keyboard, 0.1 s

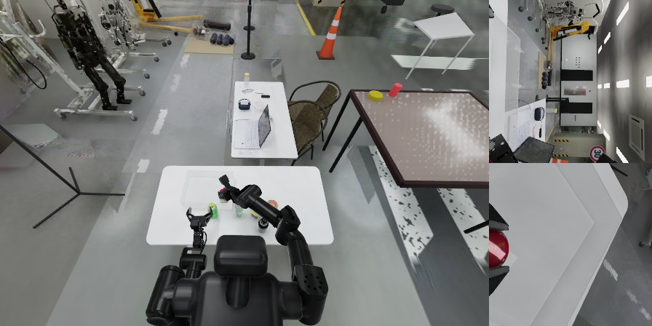R -120 1156 683, -47 69 56, 76 -1 65, 37. L -239 1111 562, -5 -8 100, 100 -2 5, 107. Camera 1296, 1 78 62, 100 -2 0

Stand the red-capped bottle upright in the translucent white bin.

R> x37
